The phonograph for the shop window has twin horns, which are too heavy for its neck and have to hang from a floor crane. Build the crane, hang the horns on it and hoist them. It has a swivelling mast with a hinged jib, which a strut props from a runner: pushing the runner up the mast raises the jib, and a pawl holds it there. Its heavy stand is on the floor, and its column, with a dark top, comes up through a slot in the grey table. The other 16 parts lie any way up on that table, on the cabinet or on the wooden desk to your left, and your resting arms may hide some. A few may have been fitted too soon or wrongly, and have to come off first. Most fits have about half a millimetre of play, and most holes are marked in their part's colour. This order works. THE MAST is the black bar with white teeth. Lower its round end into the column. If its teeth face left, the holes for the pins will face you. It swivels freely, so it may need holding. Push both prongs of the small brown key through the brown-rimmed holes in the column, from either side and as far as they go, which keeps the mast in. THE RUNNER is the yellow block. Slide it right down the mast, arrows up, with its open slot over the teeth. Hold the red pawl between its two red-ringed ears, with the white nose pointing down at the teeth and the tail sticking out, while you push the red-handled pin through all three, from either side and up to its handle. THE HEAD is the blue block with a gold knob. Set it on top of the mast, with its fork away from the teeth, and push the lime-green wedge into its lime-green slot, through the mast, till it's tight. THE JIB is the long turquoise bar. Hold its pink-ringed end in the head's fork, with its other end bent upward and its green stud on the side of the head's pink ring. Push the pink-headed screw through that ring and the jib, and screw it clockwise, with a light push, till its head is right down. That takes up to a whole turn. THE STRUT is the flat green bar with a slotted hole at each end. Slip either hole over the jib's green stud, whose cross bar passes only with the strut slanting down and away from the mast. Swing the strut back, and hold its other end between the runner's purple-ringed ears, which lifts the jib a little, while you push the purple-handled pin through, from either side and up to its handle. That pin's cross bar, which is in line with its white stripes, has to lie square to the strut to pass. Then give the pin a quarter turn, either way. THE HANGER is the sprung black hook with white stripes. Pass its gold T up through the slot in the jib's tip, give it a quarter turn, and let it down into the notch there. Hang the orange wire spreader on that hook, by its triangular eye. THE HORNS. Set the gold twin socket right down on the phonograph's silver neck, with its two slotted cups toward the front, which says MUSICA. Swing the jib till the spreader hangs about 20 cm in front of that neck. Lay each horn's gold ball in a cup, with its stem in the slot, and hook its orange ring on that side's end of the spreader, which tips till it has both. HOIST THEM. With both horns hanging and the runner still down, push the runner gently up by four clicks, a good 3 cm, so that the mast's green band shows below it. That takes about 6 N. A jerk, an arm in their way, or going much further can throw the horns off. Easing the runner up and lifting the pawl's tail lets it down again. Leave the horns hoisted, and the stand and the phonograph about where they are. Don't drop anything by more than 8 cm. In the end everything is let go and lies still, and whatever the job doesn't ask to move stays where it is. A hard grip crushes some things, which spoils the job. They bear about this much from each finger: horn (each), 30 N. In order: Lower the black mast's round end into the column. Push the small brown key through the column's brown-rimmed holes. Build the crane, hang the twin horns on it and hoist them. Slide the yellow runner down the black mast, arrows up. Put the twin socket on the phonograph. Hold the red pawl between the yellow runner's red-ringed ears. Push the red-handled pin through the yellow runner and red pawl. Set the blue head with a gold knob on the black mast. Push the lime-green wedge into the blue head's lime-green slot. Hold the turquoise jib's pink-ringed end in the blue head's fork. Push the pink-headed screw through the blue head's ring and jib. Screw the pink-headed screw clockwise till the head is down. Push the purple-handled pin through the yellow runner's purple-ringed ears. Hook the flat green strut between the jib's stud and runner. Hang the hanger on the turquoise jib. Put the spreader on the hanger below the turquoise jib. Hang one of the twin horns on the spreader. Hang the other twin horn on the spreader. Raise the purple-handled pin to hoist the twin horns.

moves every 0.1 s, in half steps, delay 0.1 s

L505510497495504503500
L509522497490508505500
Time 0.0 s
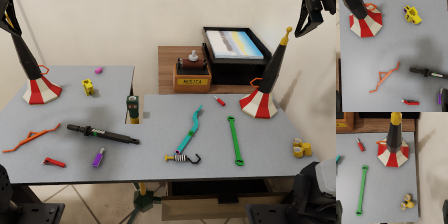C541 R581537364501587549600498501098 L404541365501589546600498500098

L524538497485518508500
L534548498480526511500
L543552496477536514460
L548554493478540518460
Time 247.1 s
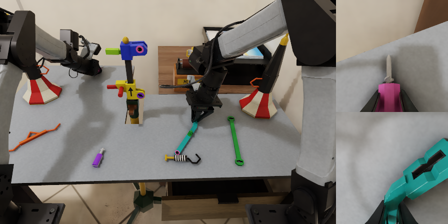C541 R522615375479598498595521522012 L423615456527564572593500465018

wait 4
R496484507504500501490 L502484501502500501490
R494468513506500502490 L501466504504500501490
R495456509 L501450504
R496444507505500504490 L501434504506500502490
R492422521522506502490 L518400495507500498490
R485398537541512504490 L534368489507500496490
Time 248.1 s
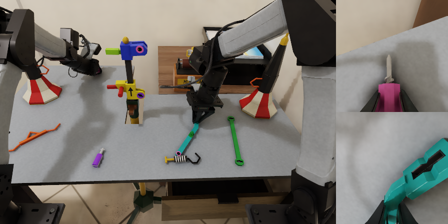C541 R522612375479598499596520521012 L425614452528569566593496464018

R488398540546516505490 L547346491512498493490
R493428523533512501490 L529358507520498496490
R500454513523512499490 L523368507520496496490
R502462513523512499490 L521384498514494494490
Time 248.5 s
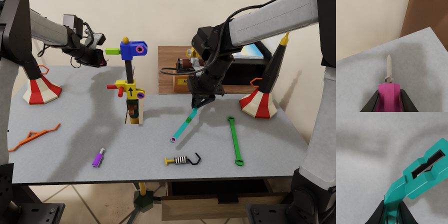C541 R521603380477596517596520517012 L433602450532568566593492464018

R500458513523510501490 L516396501514494496490
R499446516526512504490 L526380497516494494490
R499442518530512505490 L529370492514492494490
R501440519532514505490 L534362489515492492490
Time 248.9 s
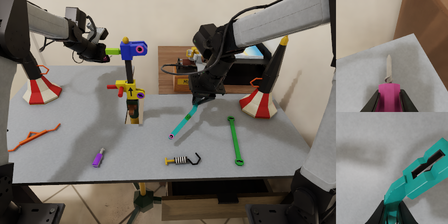C541 R522599383476593529597520514012 L439595447534569564593487465018

R500450513524512503490 L521376498518492495490
R503450511524512503490 L522376496518492495490
R503448511528514504490 L522376490516490494490
R504440514531516507490 L532366484515490492490
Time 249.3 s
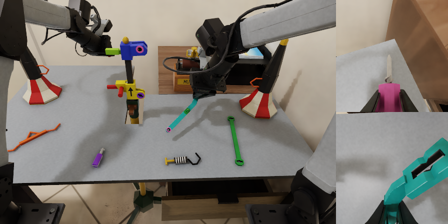C541 R522595384476589538597522511012 L445589443535570563593483466018

R506432514533518508490 L537354480517492491490
R509432513533518510490 L538350478518490489490
R509436511533518510490 L535350479520490489490
R512436510530520511490 L533352474520488489490
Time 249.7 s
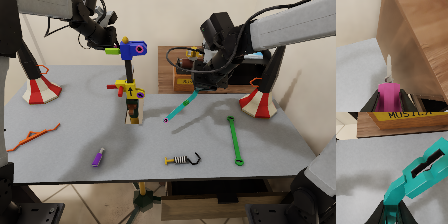C541 R523588387474580554596526507012 L454579437538570561592478468018

R512436508530520511490 L532354470518488489490
R512436508530520511490 L531358467518488489490
R513432506531520514490 L530366461516488488490
R514432502531520514490 L530374455514488488490
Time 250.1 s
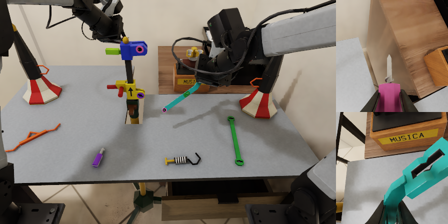C541 R524580389475568568594533502012 L463567428541569559591472470018

R515434500530520513490 L526384454512488487490
R517434499527520514490 L524392449512486487490
R518436497528520517490 L523400444510486488490
R518436497528520517490 L520412441507486490490
